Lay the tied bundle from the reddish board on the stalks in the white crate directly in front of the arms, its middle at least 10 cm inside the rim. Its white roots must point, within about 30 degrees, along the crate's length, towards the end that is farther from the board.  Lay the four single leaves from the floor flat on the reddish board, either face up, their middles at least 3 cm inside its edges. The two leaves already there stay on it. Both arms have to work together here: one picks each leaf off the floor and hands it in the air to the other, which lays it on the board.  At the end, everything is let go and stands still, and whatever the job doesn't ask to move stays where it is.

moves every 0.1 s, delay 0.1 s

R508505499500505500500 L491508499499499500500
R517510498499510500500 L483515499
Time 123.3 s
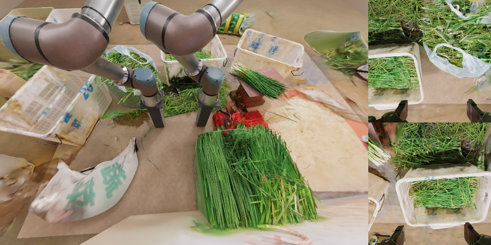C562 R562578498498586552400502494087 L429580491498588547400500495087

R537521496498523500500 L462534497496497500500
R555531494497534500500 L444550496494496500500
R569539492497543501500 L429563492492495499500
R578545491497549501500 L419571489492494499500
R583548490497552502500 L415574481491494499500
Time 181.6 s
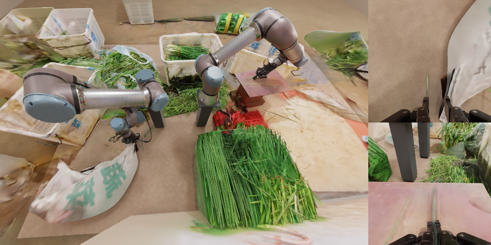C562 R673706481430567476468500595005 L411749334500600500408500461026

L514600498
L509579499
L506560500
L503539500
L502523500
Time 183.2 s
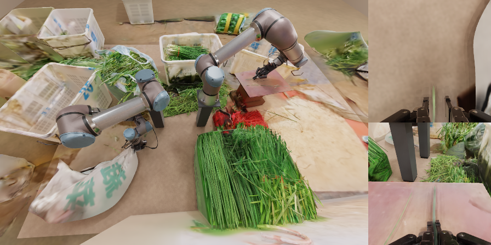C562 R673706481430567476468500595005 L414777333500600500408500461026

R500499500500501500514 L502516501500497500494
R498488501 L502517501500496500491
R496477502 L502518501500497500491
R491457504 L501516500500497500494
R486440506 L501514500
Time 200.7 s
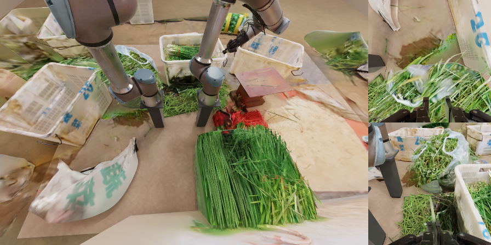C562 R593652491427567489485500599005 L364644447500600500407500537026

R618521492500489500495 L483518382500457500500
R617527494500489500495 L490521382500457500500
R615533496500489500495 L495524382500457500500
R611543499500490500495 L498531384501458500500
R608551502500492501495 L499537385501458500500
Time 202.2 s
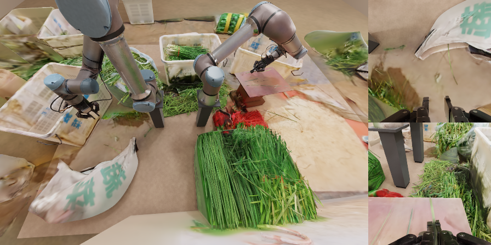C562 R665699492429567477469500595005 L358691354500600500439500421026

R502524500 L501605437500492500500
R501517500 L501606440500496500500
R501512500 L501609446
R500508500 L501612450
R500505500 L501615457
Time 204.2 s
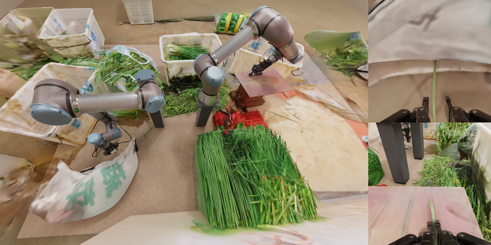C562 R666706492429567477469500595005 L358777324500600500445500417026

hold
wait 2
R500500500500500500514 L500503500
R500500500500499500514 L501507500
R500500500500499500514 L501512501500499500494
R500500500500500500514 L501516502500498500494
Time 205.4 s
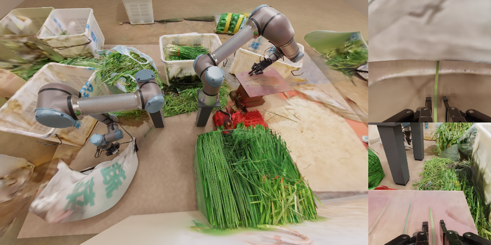C562 R664700493429567477469500595019 L359783325500600500446500416017

R485434507 L500509501
R488451505 L500506501
R492467503 L500504501
R495481502 L500503501
R497490501
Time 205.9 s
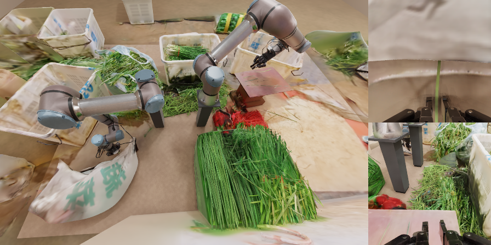C562 R661685494429567477469500595019 L359785325500600500446500416017

R498495501
R499497501
hold
hold
hold
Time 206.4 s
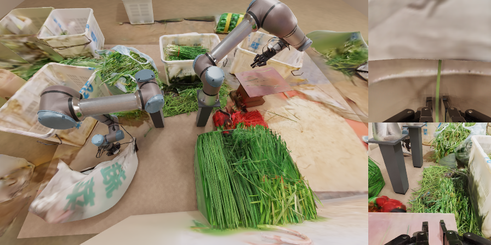C562 R660683494429567477469500595019 L359786325500600500446500416017

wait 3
L500499499500500500491
L500499499500500500491
L500499499500500500488
L500499500500500500488
L500500500500500500490
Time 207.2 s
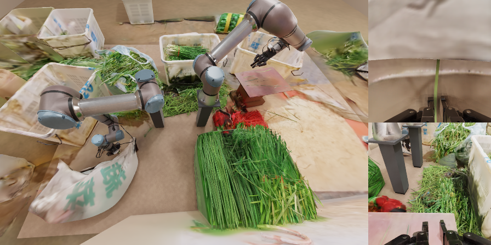C562 R660683494429567477469500595019 L359786325500600500446500416008

L500500500500500500494
L500500500500500500493
L500500500500500500495
L500500500500500500495
L500500500500500500495
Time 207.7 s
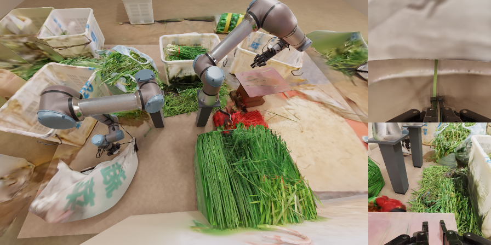C562 R660684494429567477469500595019 L359786325500600500446500416005

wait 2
R490493498 L499498502
R481487496500502500500 L498496503500501500495
R456471493500504499500 L494495512500503500495
R436456491500507499500 L491494520500506500495
R417447489500508499500 L485494533500509500495
R405442488500509500500 L480495544500513500495
R397443489500510500500 L475495555500516500495
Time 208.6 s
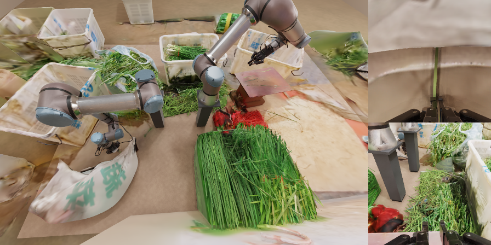C562 R644673492428567481474500597019 L356784331500600500442500419005

R393444490500510500500 L472494563500518500495
R390448492500511500500 L471494567500519500495
R387451494501511500500 L471493569500520500495
R385456496501511500505 L472491568500520500495
R384459498501510500505 L473490567500520500495
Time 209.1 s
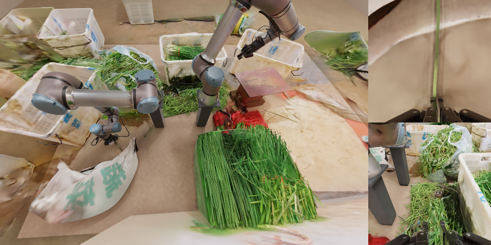C562 R612657489426567489485500599019 L348782350500600500427500431005

R382464500500510500506 L475481566500520500495
R381468502500510500506 L477473566500519500495
R380472504500510500500 L485448556500521500495
R380476505500511500500 L493426547500523500495
R379481507500511500500 L501407535500524500495
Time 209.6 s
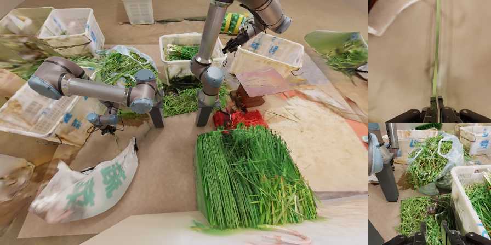C562 R576646490426567497496500600025 L341773368500600500415500448005

R379484509500511500500 L507395526500525500495
R379489511500511500500 L511388521500526500495
R378491513500510500500 L513385517500526500495
R378493514500510500500 L514384516500526500495
R378494514500509500500 L515384515500526500495
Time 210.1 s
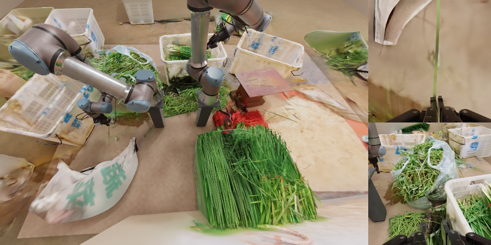C562 R540642494426567505507500600025 L343740375500600500404500472005

R378495514500507500500 L515384515500526500495
R377495513501505501500 L516384515500526500495
R377495513501503501505 L516384515500526500495
R376494513501501501505 L516384516500526500495
R394495510500500501506 L516385521500526500495
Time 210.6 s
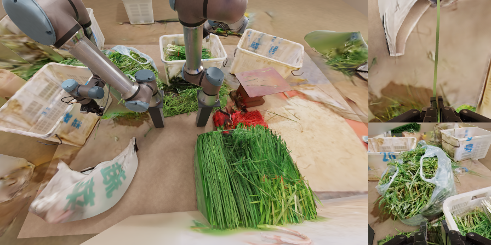C562 R501641499427568510513500599027 L348701380500600500400500502005

R411496507500500501506 L517385526500526500495
R439497503 L517389536500526500495
R462498501 L516391544500526500495
R479499500 L516399557500526500495
R489499500 L516406568500527500495
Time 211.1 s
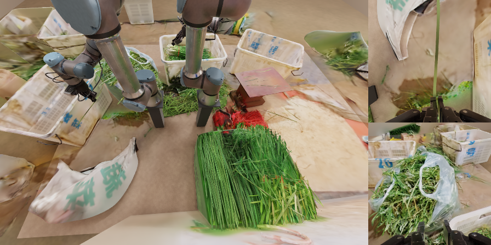C562 R483640501427567510513500599031 L352671390500600500403500526005

R495500499 L516420582500527500495
L515431592500527500495
R503500499 L515447602500526500495
R504500500 L514459608501526500495
R504500500 L517471612501526500495
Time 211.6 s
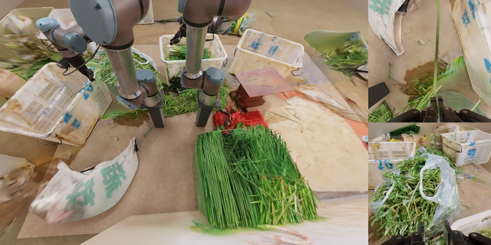C562 R481641501427567510513500599031 L356650416501600500414500552005

R504500501 L521479615501526500495
R502499501 L531486613500526500495
R501499501 L541490611500526500495
L555493605500526500495
L566495599500526500495
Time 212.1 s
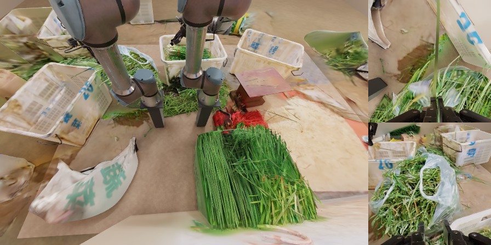C562 R482641501427567510513500599031 L364645449501600500432500573005

L577497589500526500495
L586499582500526500495
L594500573500526500495
L600502565500526500495
L605503557500526500495
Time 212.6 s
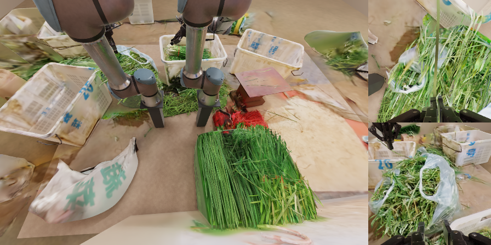C562 R482640501427567510513500599031 L388644475501600500454500589005

L608504551500526500495
L611505545500526500495
L612505541500526500495
L613506538500526500495
L614506536500526500495
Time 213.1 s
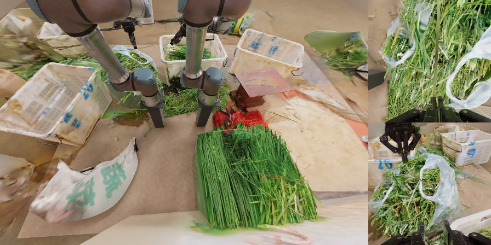C562 R482640501427567510513500599031 L421645490501600500479500598005

L615506535500526500495
L615506535500526500495
L599504530500522500495
L583504524500518500495
L556503516500512500495
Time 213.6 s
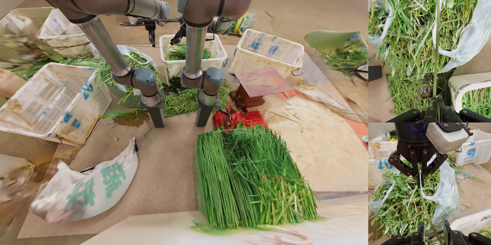C562 R482640501427567510513500599031 L453647500501600500505500600005

L535502510500508500495
L519501506500504500495
L510500503
L506500502
L503500501
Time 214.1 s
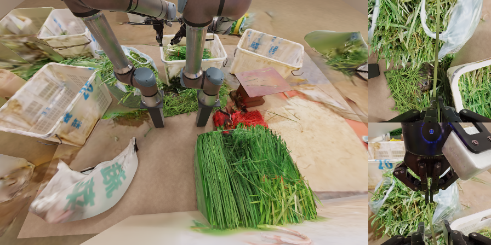C562 R482640501427567510513500599031 L461647502501600500511500599005

L502500501
hold
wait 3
R495505501500495500500
R490510501500491500500
R483517503500485500491
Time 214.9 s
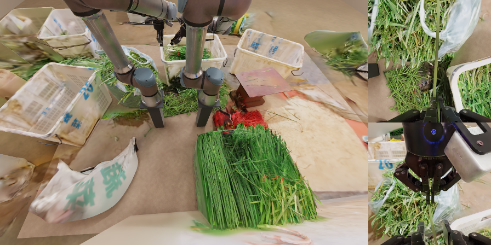C562 R481641501426567509512500599031 L462647503501600500512500599005

R477522504500480500491
R480522504500483500491
R485521503500487500490
R491516502500492500500
R496512501500496500500
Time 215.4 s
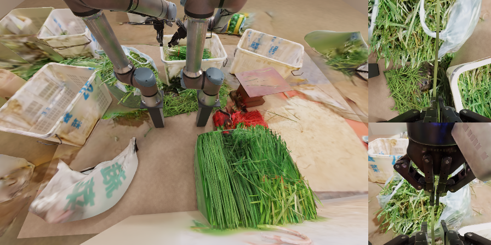C562 R476647502426567497495500600022 L462647503501600500512500599005

R498507501
R499504501
R500502501500500500479
R500501501500500500479
R500501500500500500479
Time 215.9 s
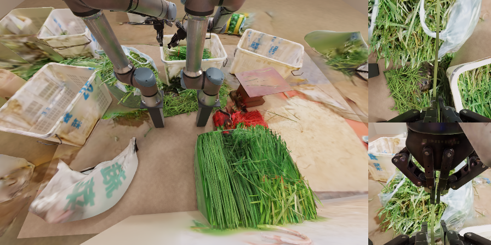C562 R475649502426567496494500600021 L461647503501600500511500599005

hold
R500500500500500500493
R500500500500500500494
R500500500500500500494
hold
L501501499500500500521
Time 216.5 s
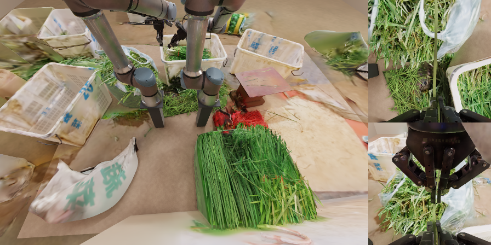C562 R475649502426567495494500600006 L461647503501600500511500599005

L501501499500500500521
L501500499500500500521
L501500499500500500521
R512499499 L500491499500500500516
R524499497 L499481500
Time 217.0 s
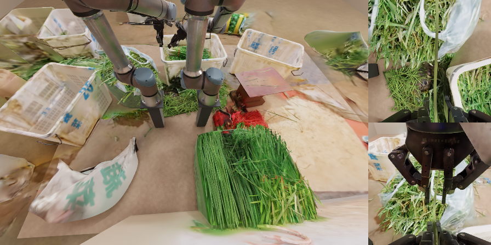C562 R475649502426567495494500600006 L461647502501600500511500599026

R552499501 L492459500500500500506
R576499504 L484440500500500500506
R593498518500511500494 L469429500500501500530
R602497530501521500494 L456425499500501500529
R604496540501534500494 L443427498500501500540
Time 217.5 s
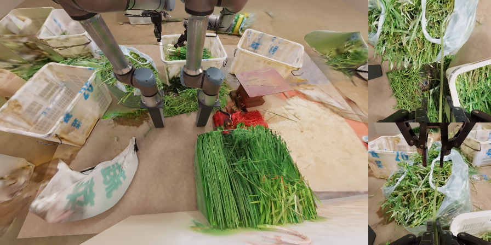C562 R495649505426567499498500600006 L457633502500600500512500599031

R605496546500544500494 L434430497500501500540
R606496550500550500494 L440442497500501500540
R606496551500554500494 L448453497500501500534
R609498547500555500494 L464469498500501500525
R611499542500556500494 L477481499500501500517
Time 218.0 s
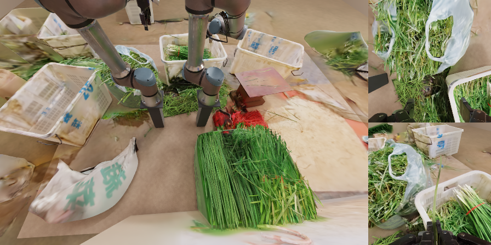C562 R527648519434567533545500589006 L440615502500600500513500599075

R613501532500557500494 L487489499500500500512
R615503523501557500494 L494494500
R617508511501557500494 L497497500
R618510502501557501494 L498498501
R617512492501557501494
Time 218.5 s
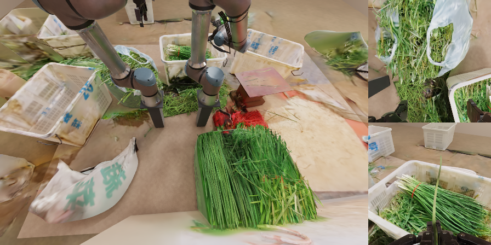C562 R561650528464568565587499549006 L437612501500600499513501599087

R617514484501557501494
R615516476500557500494
R614517470500557500494
R612519463500557500494
R610520458501557500494
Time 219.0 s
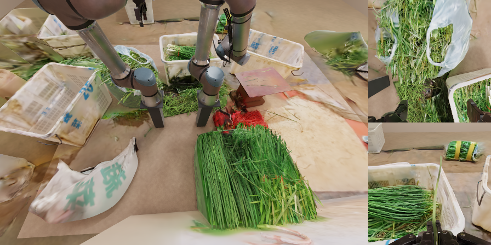C562 R596654522507568573600499491006 L436612502500600500513500599087

R608521453501557500494
R606522449501557500494
R605522446501557500494
R604522444501557500494
R604522443501557499494
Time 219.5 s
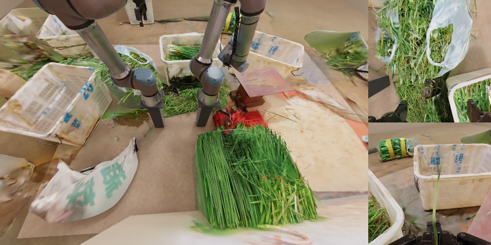C562 R628661507547568557578500437006 L436612502500600500513500599087

R603523443501557499494
R602525443501550499494
R601527443501543499494
R596538445500530499494
R592548447500519500494
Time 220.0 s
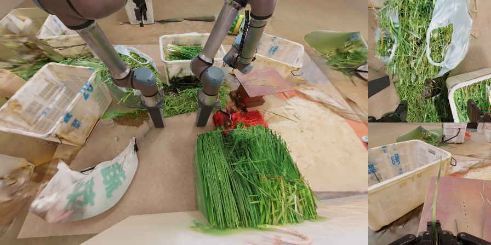C562 R659669491569567526535500406006 L436612502500600500513500599087

R577561453500510500494
R564571459500505500494
R547575467
R533576474
R520567483
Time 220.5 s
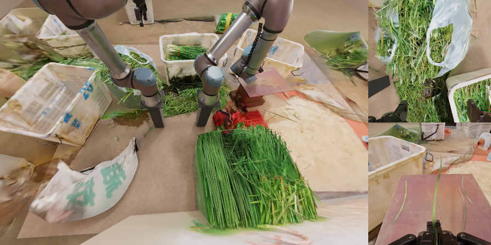C562 R680689478571567520527500404006 L436612502500600500513500599087

R511557490
R506544494
R503533497
R501523499
R501516499
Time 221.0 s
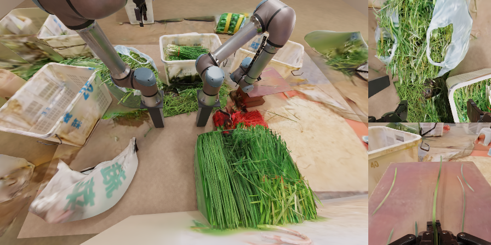C562 R682703476571567520527500404006 L436612502500600500513500599087

R500510500
R500506500
R500503500
hold
hold
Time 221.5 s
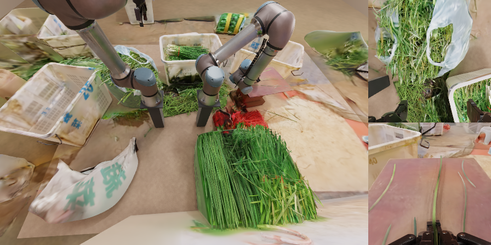C562 R682706476571567520527500404006 L436612502500600500513500599087

hold
hold
R500500500500500500514
R500500500500500500513
R500500500500500500513
R500500500500500500513
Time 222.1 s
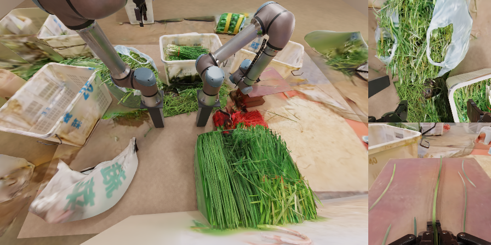C562 R682706476571567520527500404017 L436612502500600499513500599087

R500491500
R500481500
R498458499499500504500
R495437499498500508500
R489422497495500517523
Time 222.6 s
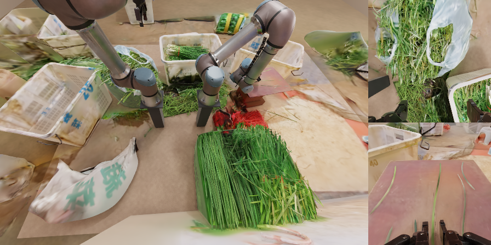C562 R682700476570568519527500404019 L436612502500600499513500599087

R483413495493500524523
R476409493492500530540
R469407490491500534540
R465405489490500536540
R461402488490500538538
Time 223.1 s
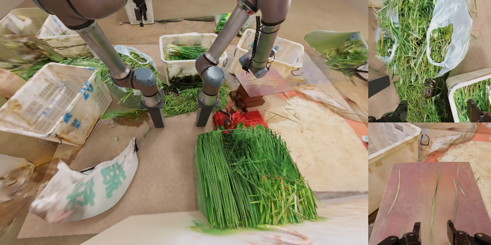C562 R678676474550585514527500404056 L436612502500600499513500599087

R463411489491500534531
R466419490492500530528
R472438492494500523515
R480457494496500515507
R488474496498500508500
